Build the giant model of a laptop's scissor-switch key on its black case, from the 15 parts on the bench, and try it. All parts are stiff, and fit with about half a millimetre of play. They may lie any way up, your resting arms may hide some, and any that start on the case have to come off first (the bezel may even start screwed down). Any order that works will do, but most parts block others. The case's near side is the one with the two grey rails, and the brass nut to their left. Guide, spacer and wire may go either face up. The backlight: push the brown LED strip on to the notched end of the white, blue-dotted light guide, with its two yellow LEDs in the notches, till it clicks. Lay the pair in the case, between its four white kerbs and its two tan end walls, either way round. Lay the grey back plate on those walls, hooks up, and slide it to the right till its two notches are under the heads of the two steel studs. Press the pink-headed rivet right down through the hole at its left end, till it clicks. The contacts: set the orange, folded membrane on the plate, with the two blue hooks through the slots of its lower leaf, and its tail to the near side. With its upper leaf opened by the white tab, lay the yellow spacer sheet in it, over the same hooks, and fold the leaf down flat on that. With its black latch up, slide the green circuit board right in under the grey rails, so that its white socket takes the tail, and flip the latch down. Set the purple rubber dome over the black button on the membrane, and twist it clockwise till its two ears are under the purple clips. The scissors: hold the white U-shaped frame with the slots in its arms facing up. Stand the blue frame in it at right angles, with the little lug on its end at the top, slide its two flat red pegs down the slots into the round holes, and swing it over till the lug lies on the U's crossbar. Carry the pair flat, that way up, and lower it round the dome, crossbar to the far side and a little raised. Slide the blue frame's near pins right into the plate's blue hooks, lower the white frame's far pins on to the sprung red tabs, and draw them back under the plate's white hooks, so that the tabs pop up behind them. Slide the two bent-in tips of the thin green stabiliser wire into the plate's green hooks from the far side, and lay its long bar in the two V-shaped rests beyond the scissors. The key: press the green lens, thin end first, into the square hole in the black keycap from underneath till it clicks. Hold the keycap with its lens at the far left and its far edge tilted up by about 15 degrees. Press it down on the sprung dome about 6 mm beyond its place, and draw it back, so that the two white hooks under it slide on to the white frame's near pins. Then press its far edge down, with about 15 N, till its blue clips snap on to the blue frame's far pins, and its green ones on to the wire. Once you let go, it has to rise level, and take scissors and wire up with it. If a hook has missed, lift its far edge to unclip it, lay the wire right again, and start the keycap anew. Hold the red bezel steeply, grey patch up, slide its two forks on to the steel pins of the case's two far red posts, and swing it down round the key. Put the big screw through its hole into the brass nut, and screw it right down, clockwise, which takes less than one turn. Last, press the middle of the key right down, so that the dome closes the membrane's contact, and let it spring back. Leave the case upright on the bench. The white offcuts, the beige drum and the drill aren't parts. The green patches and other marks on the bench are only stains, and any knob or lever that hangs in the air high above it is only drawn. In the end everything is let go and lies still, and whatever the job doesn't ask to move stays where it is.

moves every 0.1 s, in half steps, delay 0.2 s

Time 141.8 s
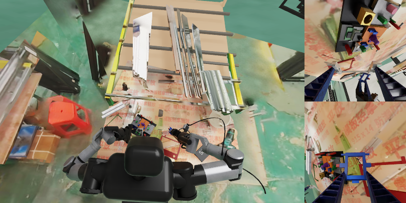C565 R539813330467583546565555447045e608714268 L476815331561575525516458589086e386761264

R374452494475516529490
R374452494473518527490
R376452494471518525490
R374450494471516527490
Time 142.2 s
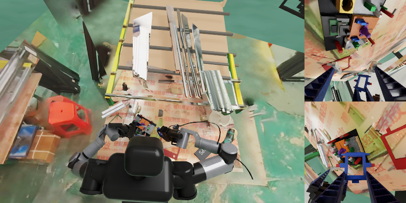C565 R510803327455583533540552425045e602723280 L480814335562574525520454587086e390764270

R386466500475516521490
R394482503477514517490
R421514510488506509490
R451544518
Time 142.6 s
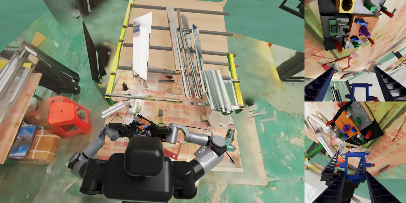C565 R488796326446581523525542413045e593731290 L480813335562574525520454587086e390764270

R479536511
R494512502
hold
hold
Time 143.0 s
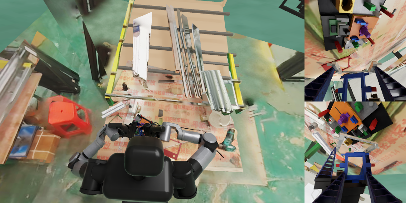C565 R479801328444580521522539411045e585739295 L481813335562574525520454587086e390764270

hold
R502502502
R504506504
R506514506
R506520506
R504518506
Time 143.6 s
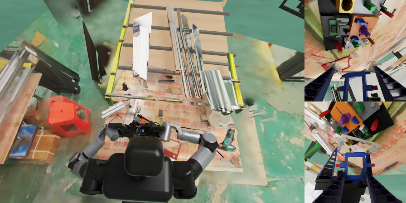C565 R479802329444580522522540411045e585739295 L481813335562574525520454587086e390764270

R502510502
R502508502498502502490
R502512504500504504490
R504516504500506504490
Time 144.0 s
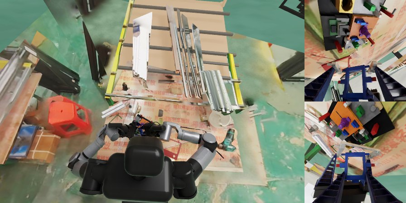C565 R480804330444580522522540411045e585740294 L481813335562574525520454587086e390764270

R502512502
R500506500502516506490
R500502502505528512490
R500502494503530516490
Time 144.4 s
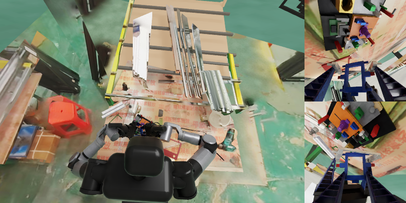C565 R481807331443578525516541410045e586742291 L481813335563574525519454587086e390764270

R498500494503530516490
R496500494505530516490
R498500494505530516490
R500500494500518510490
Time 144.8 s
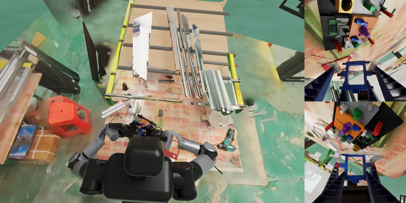C565 R481807332442570541492545411045e587752280 L481813335563574525519454587086e390764270

R500502494498506504490
hold
hold
hold
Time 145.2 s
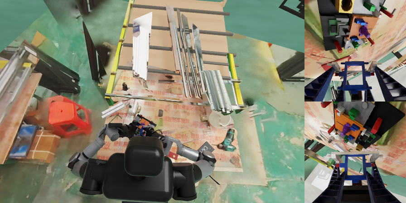C565 R481807331443567548480546413045e585758271 L481813335563574525519454587086e390764270

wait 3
R500500502
R500504504
R502508504
R502510504
R502512504
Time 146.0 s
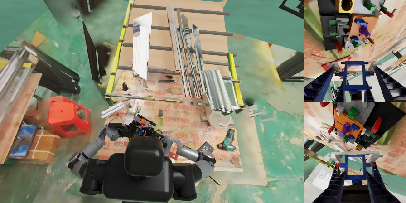C565 R481807332443566549479546413045e585759270 L481813335563574525519454587086e390764270

R502512504
R504514504
R506512504 L502496498
R506510502 L504496498
